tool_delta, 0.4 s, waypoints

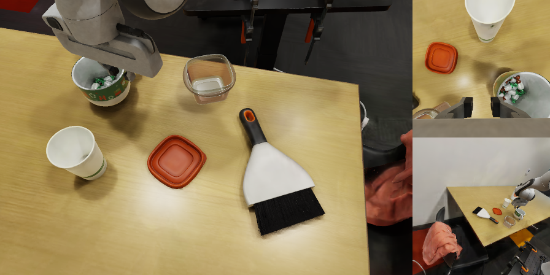R -179 416 370, 4 100 -2, -92 5 39, 26. Camera 552, -1 89 47, 100 1 0

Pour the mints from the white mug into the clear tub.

R486516499497500495502
